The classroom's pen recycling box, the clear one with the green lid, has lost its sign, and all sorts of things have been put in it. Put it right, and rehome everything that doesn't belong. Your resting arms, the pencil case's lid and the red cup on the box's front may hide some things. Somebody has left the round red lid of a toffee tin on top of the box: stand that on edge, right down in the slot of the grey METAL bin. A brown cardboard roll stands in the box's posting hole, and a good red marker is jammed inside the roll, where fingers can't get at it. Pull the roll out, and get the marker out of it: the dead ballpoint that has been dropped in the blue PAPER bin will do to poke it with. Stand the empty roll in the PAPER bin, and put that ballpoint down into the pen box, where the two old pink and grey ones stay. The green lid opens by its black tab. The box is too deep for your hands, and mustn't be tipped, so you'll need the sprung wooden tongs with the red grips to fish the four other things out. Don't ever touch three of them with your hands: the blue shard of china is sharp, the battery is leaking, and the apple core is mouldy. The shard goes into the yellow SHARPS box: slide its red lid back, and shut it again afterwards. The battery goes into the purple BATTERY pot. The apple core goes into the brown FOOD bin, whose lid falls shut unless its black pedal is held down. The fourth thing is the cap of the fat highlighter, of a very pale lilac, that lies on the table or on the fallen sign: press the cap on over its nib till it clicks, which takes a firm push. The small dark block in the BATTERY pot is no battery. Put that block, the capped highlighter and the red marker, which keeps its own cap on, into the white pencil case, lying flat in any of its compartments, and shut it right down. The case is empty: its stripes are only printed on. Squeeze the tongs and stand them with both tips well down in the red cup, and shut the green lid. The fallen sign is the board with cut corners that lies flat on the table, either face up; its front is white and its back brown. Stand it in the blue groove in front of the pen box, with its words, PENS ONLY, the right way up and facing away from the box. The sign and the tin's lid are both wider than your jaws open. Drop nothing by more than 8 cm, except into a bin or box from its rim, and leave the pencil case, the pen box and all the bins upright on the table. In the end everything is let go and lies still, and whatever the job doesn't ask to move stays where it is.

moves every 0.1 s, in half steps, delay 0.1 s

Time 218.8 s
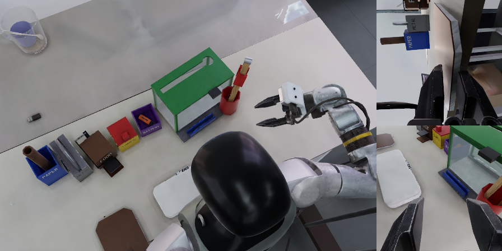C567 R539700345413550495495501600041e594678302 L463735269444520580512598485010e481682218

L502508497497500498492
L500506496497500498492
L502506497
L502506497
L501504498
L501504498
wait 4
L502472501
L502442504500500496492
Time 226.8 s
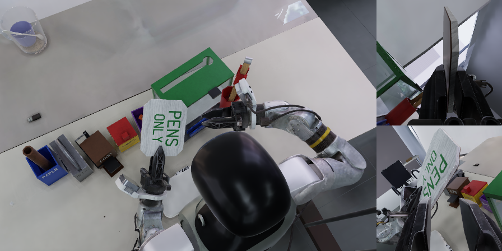C567 R504689338401504490494554584027e585690312 L480690324514444582536426443006e470704242

R485496494485500510500 L512500500501500482495
R488496493481500512500 L511496502504500477495
R487492495473502519500 L511492504506498466495
R489492496479502516500 L512494503504498472495
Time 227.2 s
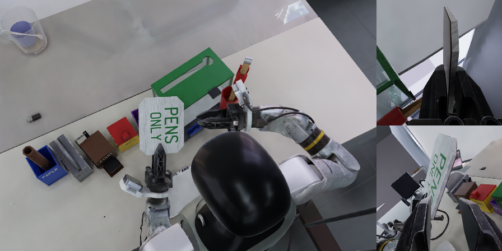C567 R501688337400496492491563577027e583693311 L480689324502441580527423442006e474706243

R490494497477502516500 L513500498501502487495
R492494498473502519500 L514502496
R492492498464502526500 L514500496
R492492498464502526500 L514500496
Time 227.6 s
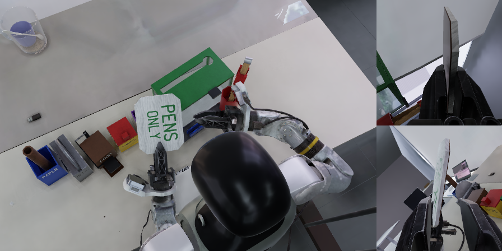C567 R500687338402483496485573566027e581697309 L480689325496440580522422442006e477708244

R493494496477500516500 L514500496
R495496493491498508500 L511498497
R495500493 L508498498
R495498493 L505498499
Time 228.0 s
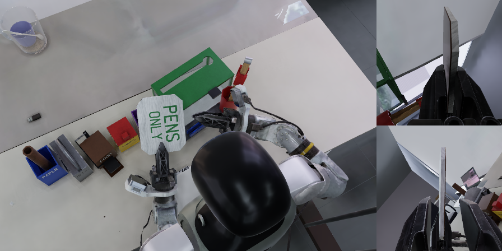C567 R500686338403474501479579557027e579700306 L481689325497440580520421442006e477707244

R496500491
R496498491
R497498494
R499498495
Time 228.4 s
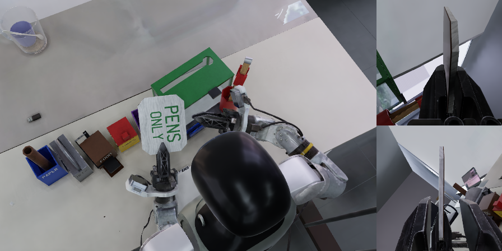C567 R499686338404474500479579557027e579700306 L481689324497440580520421441006e477707244

hold
hold
hold
hold
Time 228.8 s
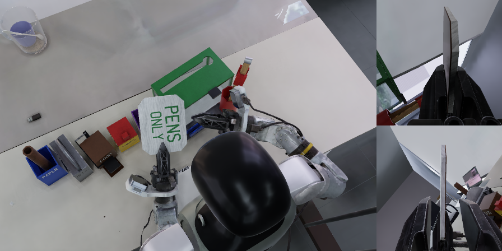C567 R499686337404473500478579557027e578700306 L481689324497440580520421441006e477707244

R484494500
R470490499497502501500
R464490498
R471494497
R475496499
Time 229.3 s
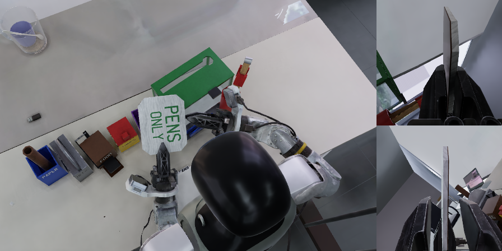C567 R495684337404473501478580556027e576702308 L481689324497440580520421441006e477707244

R479496500
R481496501
R483498502
R483498502
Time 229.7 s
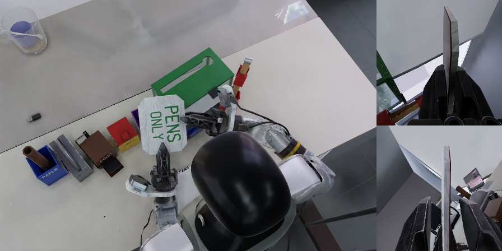C567 R491683337404473501478580556027e573703309 L481689324497440580520421441006e477707244

R483498502
R490500501
R495502501
hold
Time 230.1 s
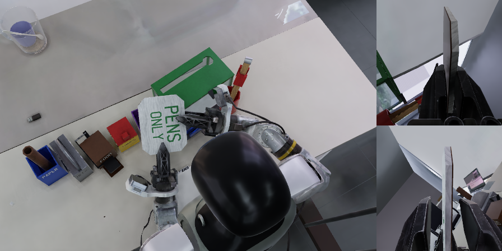C567 R489683337404473501478580556027e571704310 L481689324497440580520421441006e477707244

hold
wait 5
R500498500499500502474
R500500500499500502474
R500500500500500500488
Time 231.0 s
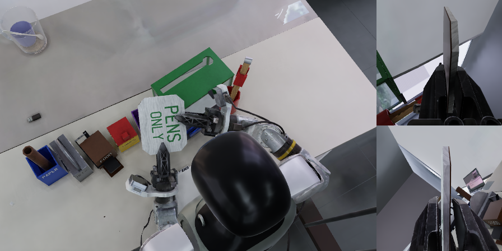C567 R489683337404473501478580556009e571704310 L481689324497440580520421441006e477707244

R500498500502500501495
R500498500502500501495
R500498500500500500495
hold
